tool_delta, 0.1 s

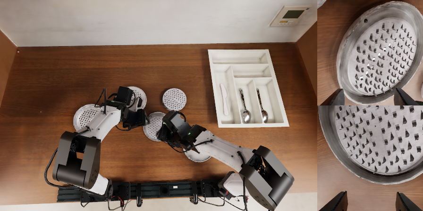R 29 865 186, -47 87 16, 80 49 -34, 41. L -50 866 247, 51 86 1, 86 -51 6, 42. Camera 931, 2 93 36, 100 -2 0

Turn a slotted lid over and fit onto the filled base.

R503490498501502500499 L500500500500500500499
